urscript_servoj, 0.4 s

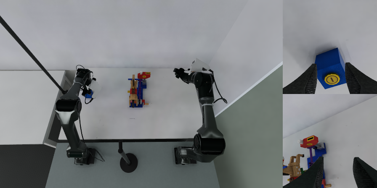R joints -1 82 -87 13 59 17, 379 -259 330, 67 20 -71, -20 -88 -44, 42. L joints -1 116 -91 5 68 111, 413 314 85, 6 12 -99, -92 38 -1, 41. Camera -120 -36 980, 50 -1 -87, 0 -100 1
servoj([-0.0204, 1.4353, -1.5154, 0.2286, 1.0318, 0.2952]) # right
rq_move(141) # right
servoj([-0.0158, 2.0249, -1.5910, 0.0795, 1.1863, 1.9302]) # left
rq_move(145) # left

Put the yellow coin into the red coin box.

rq_move(142) # right
servoj([0.0206, 2.0529, -1.6027, 0.0776, 1.1676, 1.9576]) # left
rq_move(147) # left
